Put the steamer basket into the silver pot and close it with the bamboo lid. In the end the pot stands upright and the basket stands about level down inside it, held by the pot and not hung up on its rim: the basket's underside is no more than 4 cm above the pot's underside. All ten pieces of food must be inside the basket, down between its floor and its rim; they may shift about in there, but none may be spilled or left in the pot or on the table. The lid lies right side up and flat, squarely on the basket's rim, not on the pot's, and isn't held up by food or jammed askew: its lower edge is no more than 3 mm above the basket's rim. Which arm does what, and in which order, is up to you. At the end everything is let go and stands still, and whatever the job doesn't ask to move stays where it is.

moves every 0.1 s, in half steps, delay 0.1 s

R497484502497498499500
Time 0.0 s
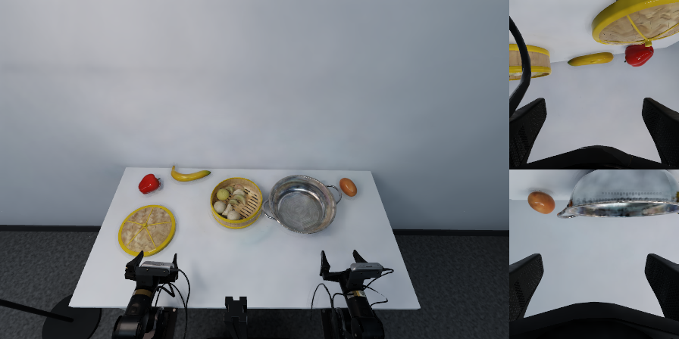C552 R574700325497528596400500497100 L427703323498536593401488502100

R493468507494496499500
R480430525488488496493
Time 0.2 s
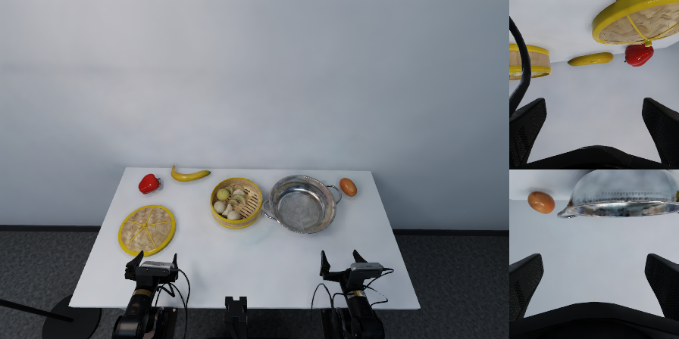C552 R574699325497529596400500497100 L427703323498536593401488502100

R468398542481482493493
R455382574477476491488
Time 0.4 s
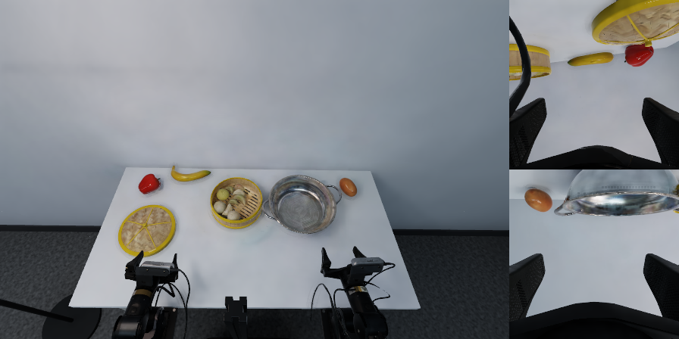C552 R572691328493534594400501492094 L427703323498536593401488502100

R446384597474472488491
R435408620474472488488
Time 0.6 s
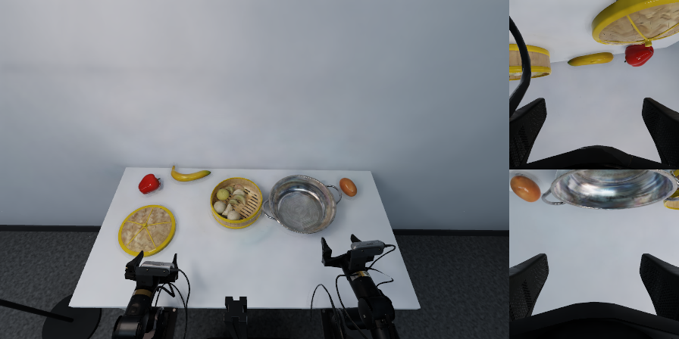C552 R568680336488541591401503485086 L427703323498536593401488502100

R426428633474470488491
R419458640474470488487
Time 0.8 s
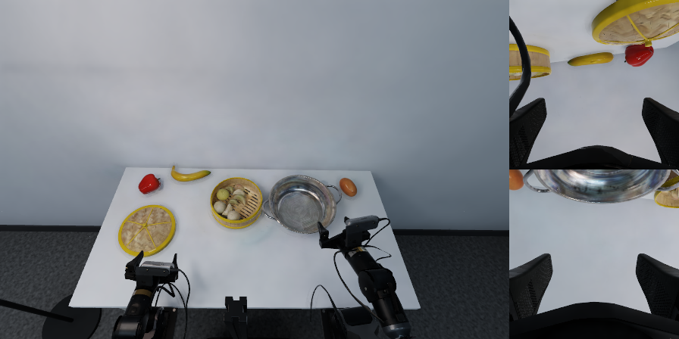C552 R562673347482548586403505477078 L427703323498536593401488502100

R414478643476470489491
R407504643477472491488
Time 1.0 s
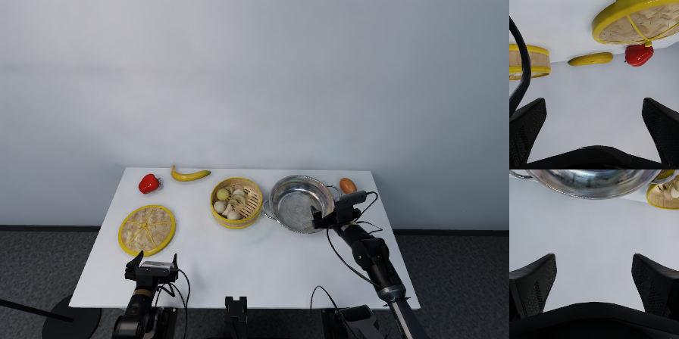C552 R555670359477555581405505469070 L427703323498536593401488502100

R403520641479472490491
R399540634479472490487
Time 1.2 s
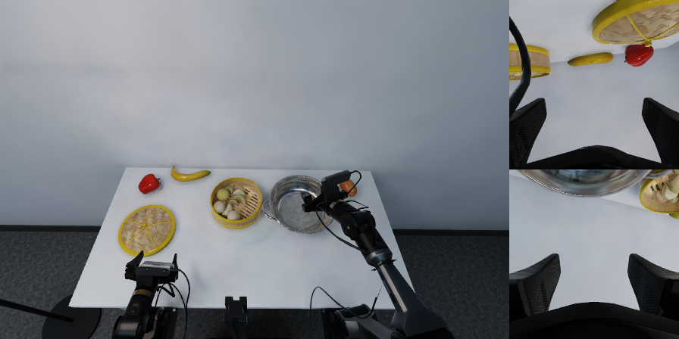C552 R548672371473561575408505462063 L427703323498536593401488502100

R394552628480472491491
R391570615480474491487
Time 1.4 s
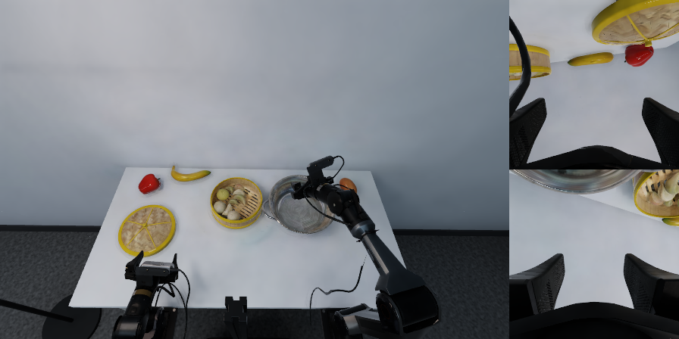C552 R539676383469566569411505455054 L427703323498536593401488502100

R390582606483474492491
R390596595483474492487
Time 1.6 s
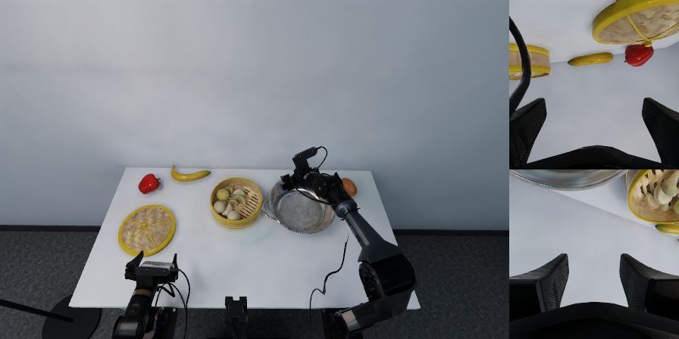C552 R531683392466570563414505449046 L427703323498536593401488502100

R389604586484472494491
R391610570484472494490
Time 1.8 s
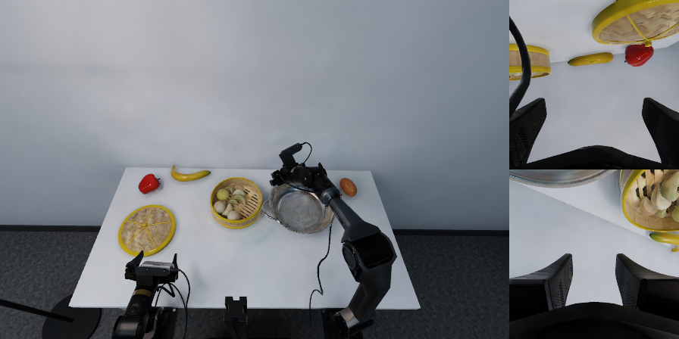C552 R522692400464574557418504443038 L427703323498536593401488502100

R394612557486472493494
R408600538488476493500
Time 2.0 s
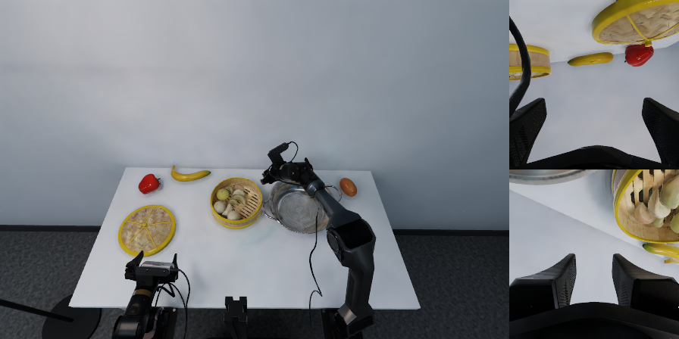C552 R513702406461577551422502437033 L427703323498536593401488502100

R422588526491480497500
R445560514493486497500
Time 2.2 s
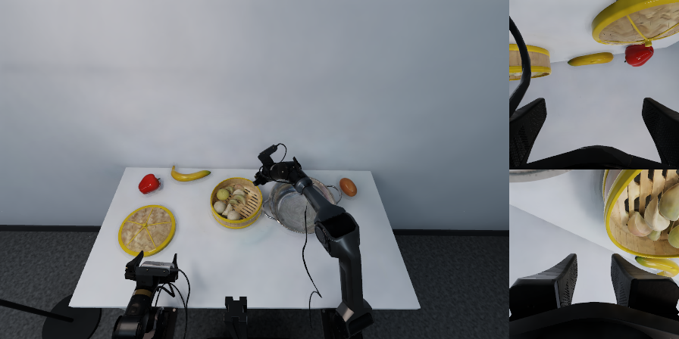C552 R507710409460579546426502433033 L427703323498536593401488502100

R460540509496490498500
R478518502497492499500
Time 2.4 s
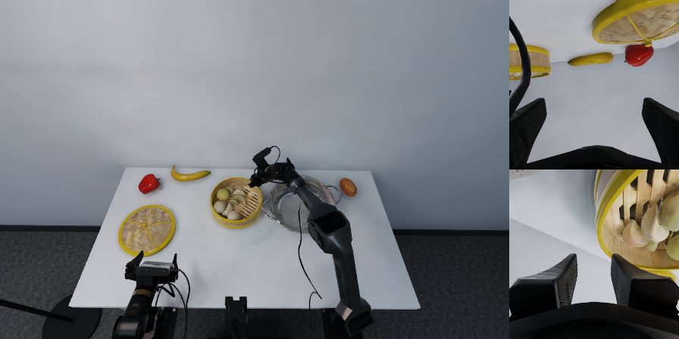C552 R504715410459580544428501431033 L427703323498536593401488502100

R487506501
R493500500
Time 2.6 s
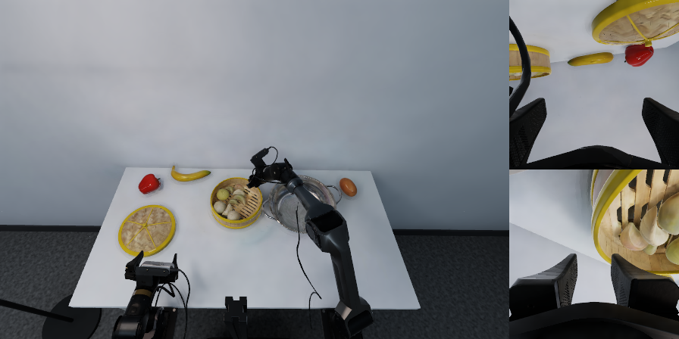C552 R503716410458580543429501430033 L427703323498536593401488502100

R494500499
R494500499
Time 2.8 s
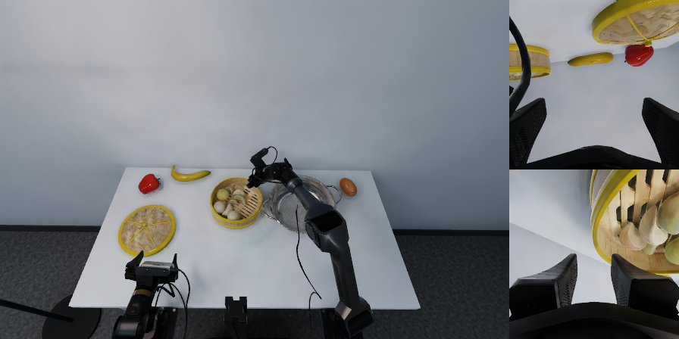C552 R503715410458580543429501430033 L427703323498536593401488502100

R494500499
R496502498
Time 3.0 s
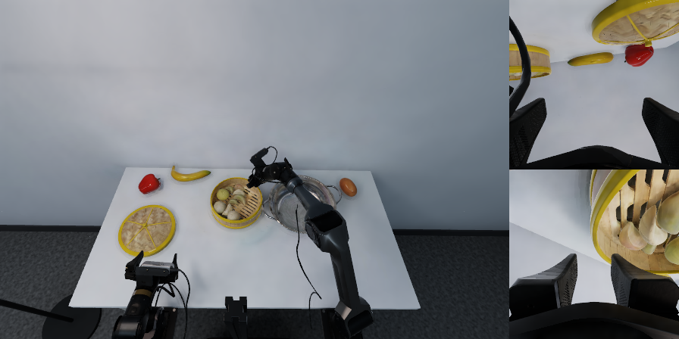C552 R502715410458580543429500429033 L427703323498536593401488502100

hold
hold
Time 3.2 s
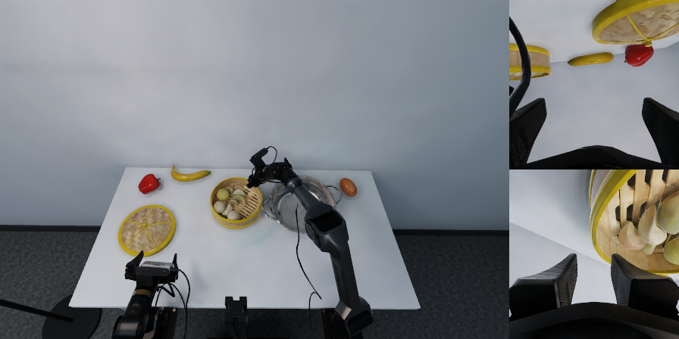C552 R502715410458580542429500429033 L427703323498536593401488502100

hold
hold
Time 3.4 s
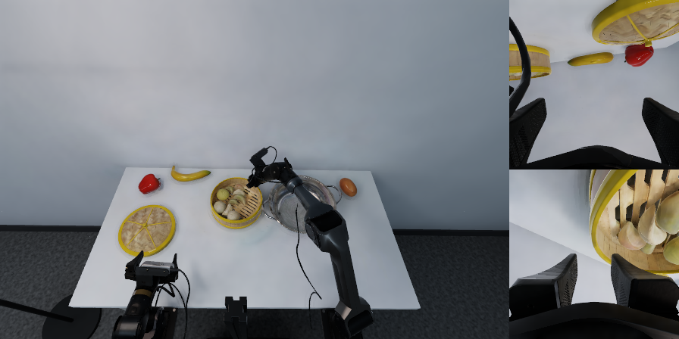C552 R502716410458580542430500429033 L427703323498536593401488502100

R497514499
R497528499
R498550501
R499568503
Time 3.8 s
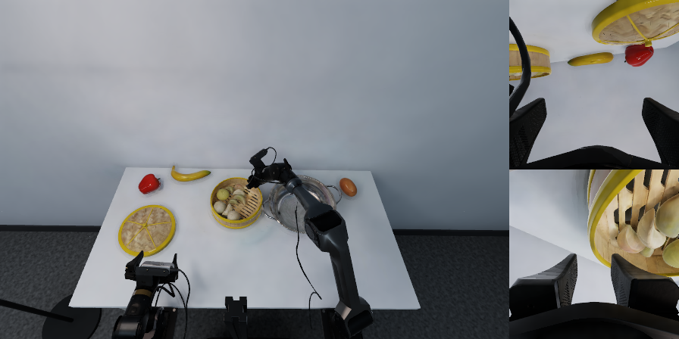C552 R502718410458580542430500429033 L427703323498536593401488502100

R500562504503502501500
R500548504
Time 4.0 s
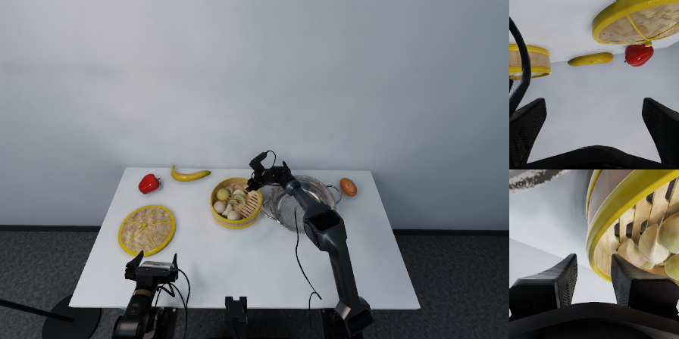C552 R502725409458581541430500429033 L427703323498536593401488502100

R500524504
R500506504
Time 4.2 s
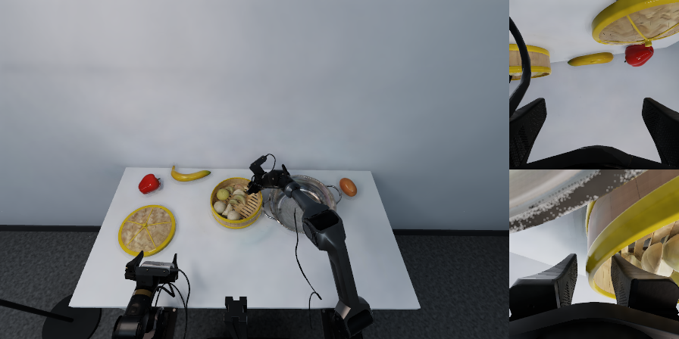C552 R502727410458580542430500429033 L427703323498536593401488502100

hold
hold
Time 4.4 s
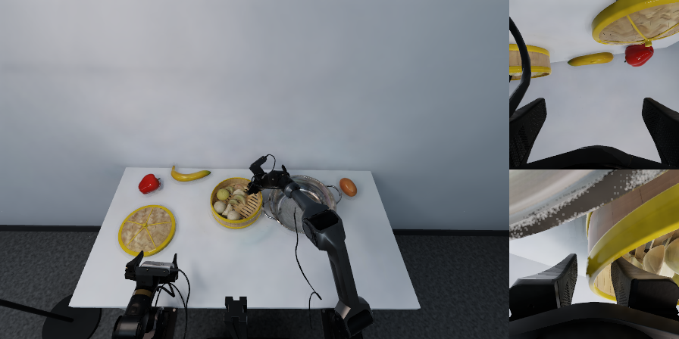C552 R502727410458580542430500429033 L427703323498536593401488502100

hold
hold
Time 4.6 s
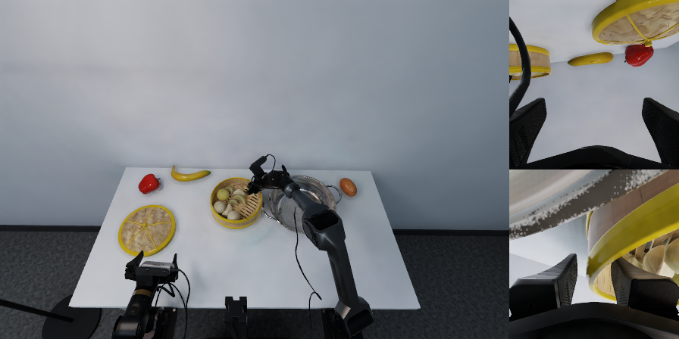C552 R502728410458580542430500429033 L427703323498536593401488502100

R500500500502500499467
R500500500502500499467
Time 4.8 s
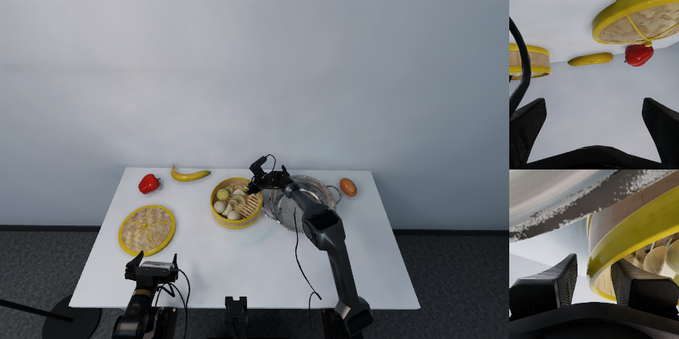C552 R502728410458580543430500429018 L427703323498536593401488502100

R500498500502500499482
R500500500500500500492
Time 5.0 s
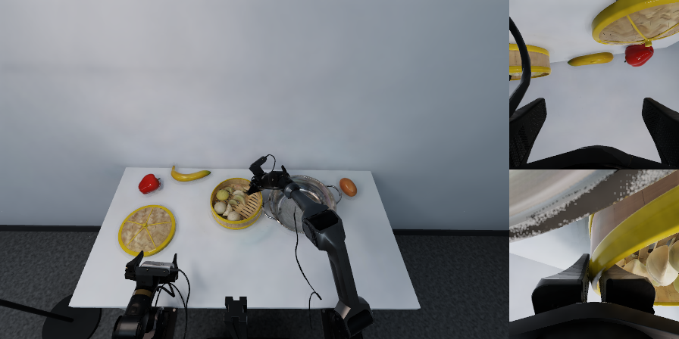C552 R502728410458580543430501429009 L427703323498536593401488502100

R500500500500500500492
R500500500500500500492
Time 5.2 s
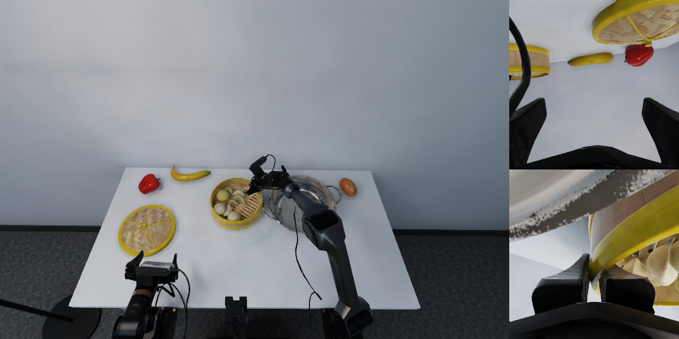C552 R502728410458580543430501429009 L427703323498536593401488502100

hold
R494494502
R487490501
R473472503
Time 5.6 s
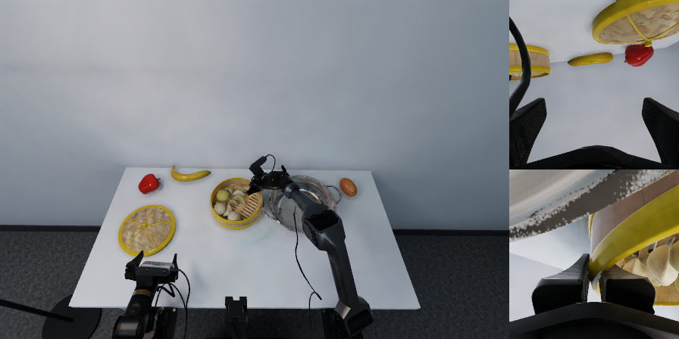C552 R502728410458580543429501429008 L427703323498536593401488502100

R460452504
R463418502
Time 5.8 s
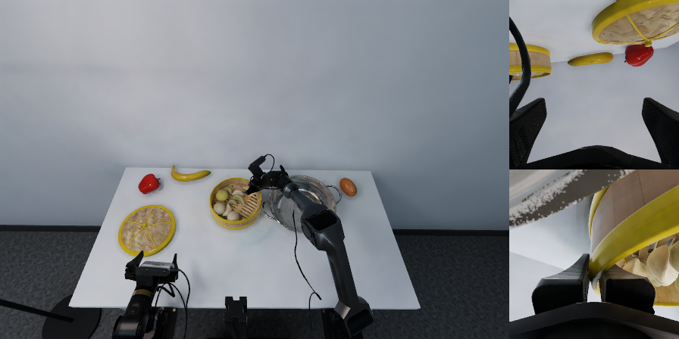C552 R499727410459581542431502428009 L427703323498536593401488502100

R472388501
R486364504502506506492
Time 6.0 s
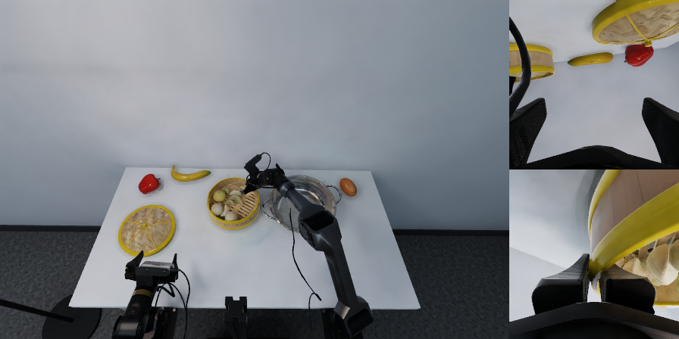C552 R497723409460582540432503426009 L427703323498536593401488502100

R494348509504508509492
R506358506504510509492
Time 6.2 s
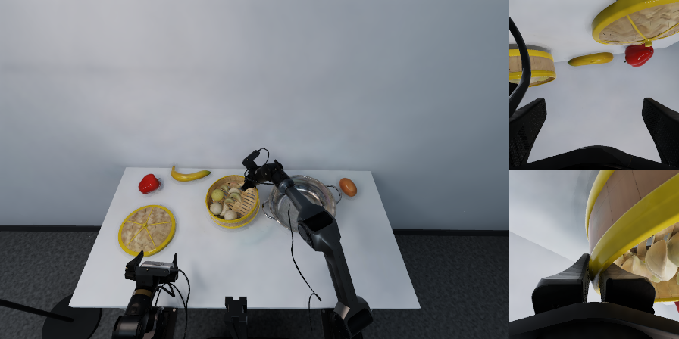C552 R496715410461583540432503427008 L427703323498536593401488502100

R516372502503510512492
R546400497502514511492
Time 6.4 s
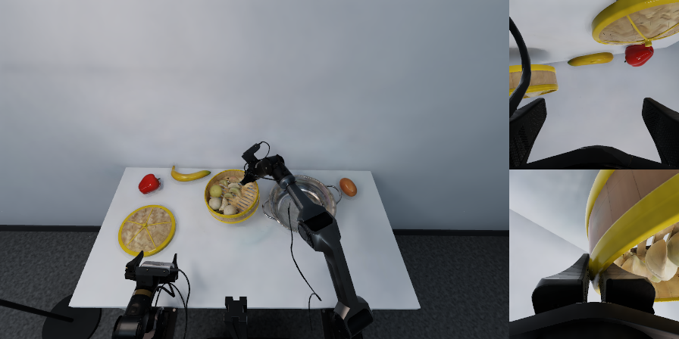C552 R497708409461583540432503427008 L427703323498536593401488502100

R572416494504516509492
R608432495505522511492
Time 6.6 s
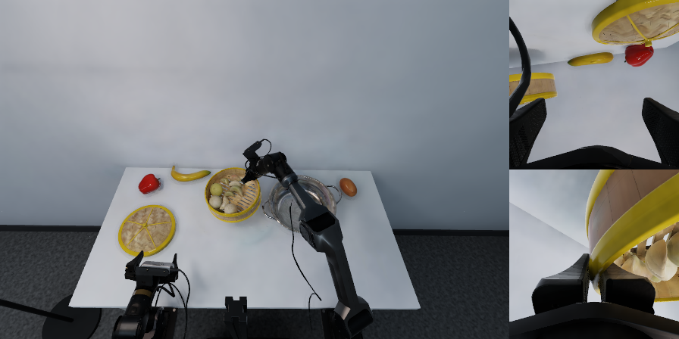C552 R501704407462584539431503428008 L427703323498536593401488502100

R628442499508526512492
R638448499510528512492
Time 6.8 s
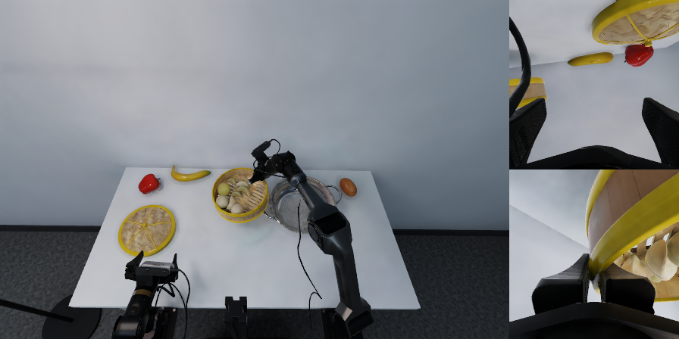C552 R512703406465584540427502432008 L427703323498536593401488502100

R638450497510528512492
R637450495510526512492
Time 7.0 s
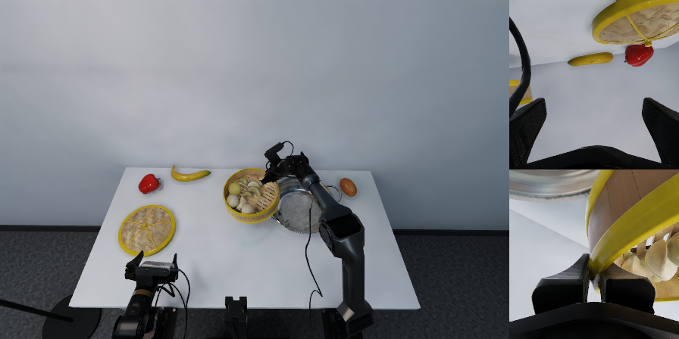C552 R524703404467584543423503436008 L427703323498536593401488502100

R636450493510526512492
R636452493511526510492
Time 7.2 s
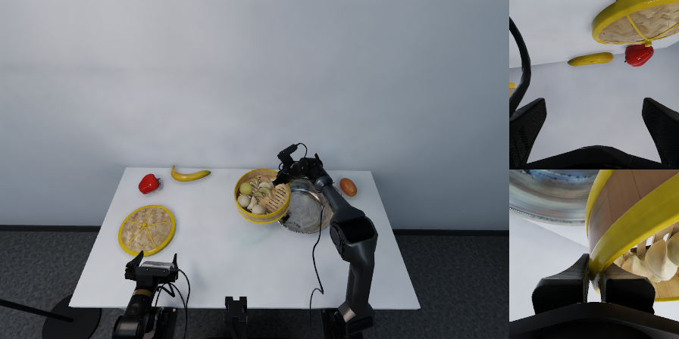C552 R536703402469584545420502440008 L427703323498536593401488502100

R636454493511528510492
R638456492511528510492
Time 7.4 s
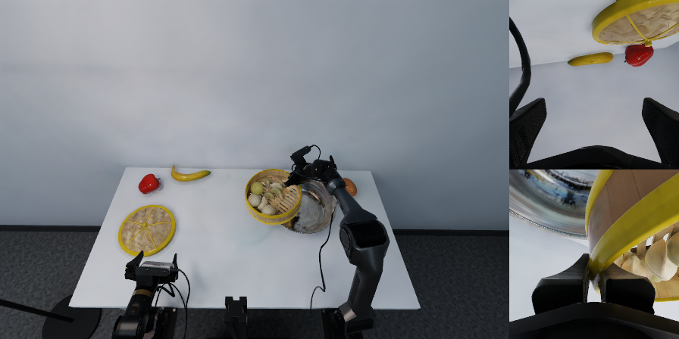C552 R547702401472584547416503445008 L427703323498536593401488502100

R637458491511528510492
R628464492510526508492
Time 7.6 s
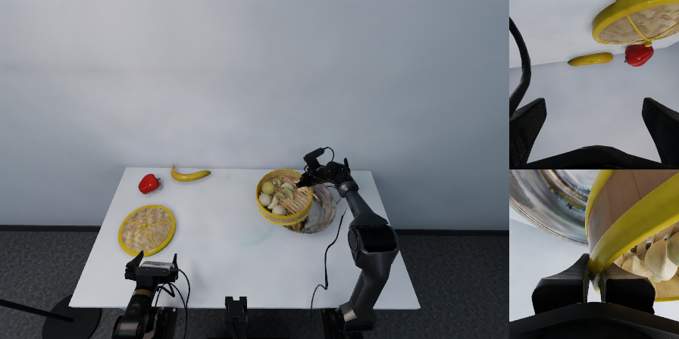C552 R559702399475583549413503450008 L427703323498536593401488502100

R616472492510524508492
R586488497508520509492
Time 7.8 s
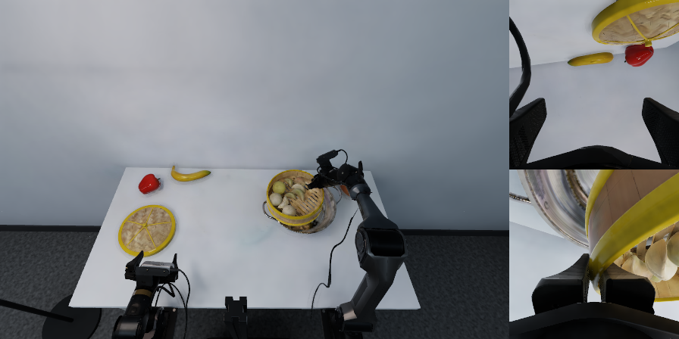C552 R569702397477583551411503455008 L427703323498536593401488502100

R562502500508516509492
R532502506508512509492
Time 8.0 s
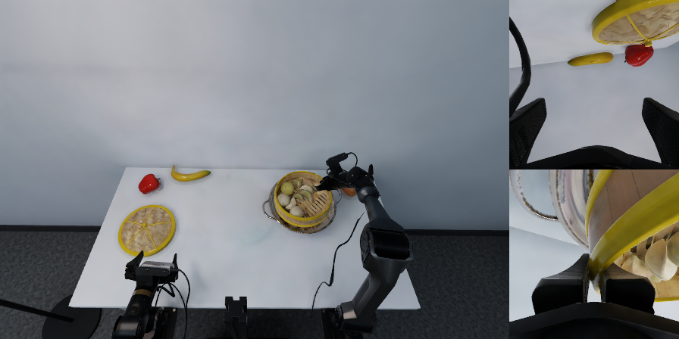C552 R576704396479583552409503458008 L427703323498536593401488502100

R515498509508508509492
R505488511507508507492
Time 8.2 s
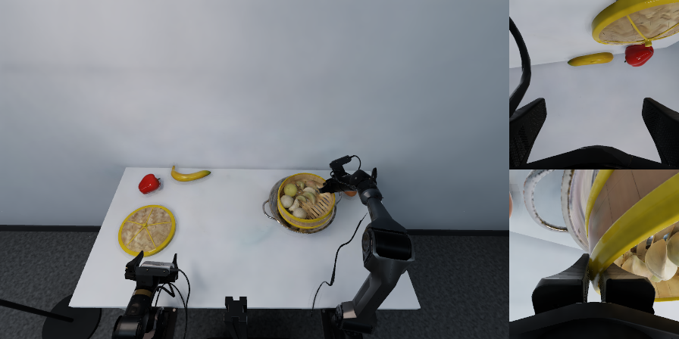C552 R577706396478582552409503458008 L427703323498536593401488502100

R503482512507508507492
R505480511505510508492
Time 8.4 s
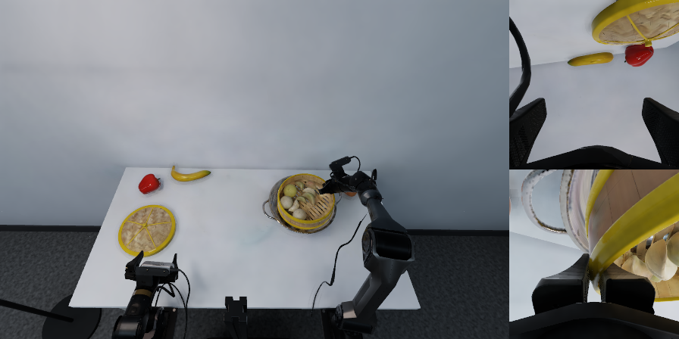C552 R577707396478582553409503458008 L427703323498536593401488502100

R503480512505508508492
R502480511504508509492
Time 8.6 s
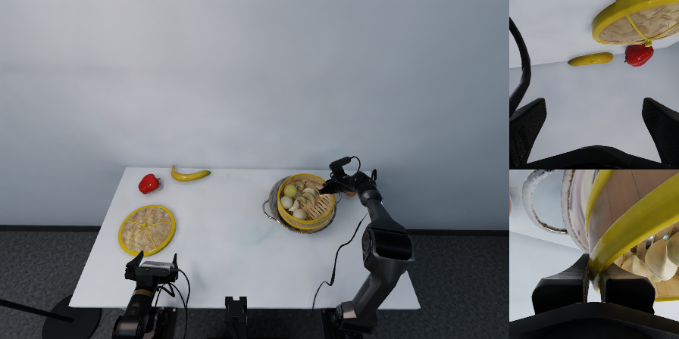C552 R577707396478582553409504458008 L427703323498536593401488502100

R504478509505508508492
R504480509504508507492
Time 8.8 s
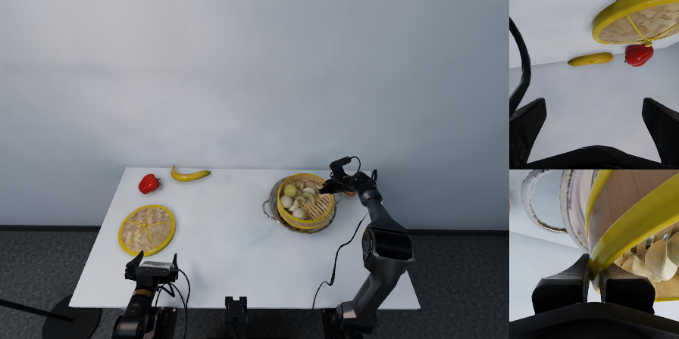C552 R577706396478581554409502459008 L427703323498536593401488502100

R503484508503506505492
R502484506
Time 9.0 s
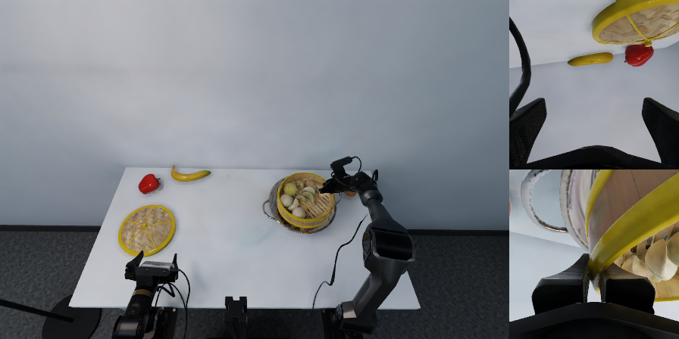C552 R577706397478581554408501460008 L427703323498536593401488502100

R500488504
R501492502
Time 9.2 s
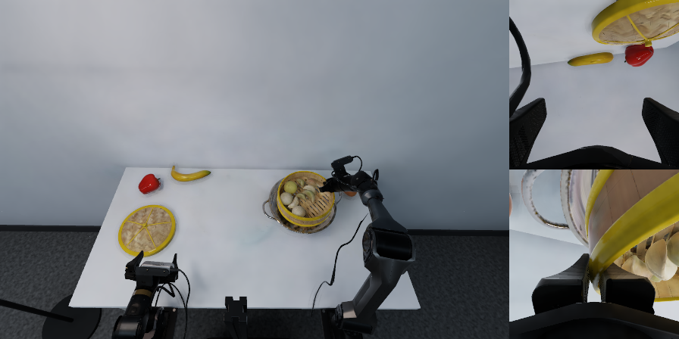C552 R577705397478580555408501461008 L427703323498536593401488502100

R500496500
hold
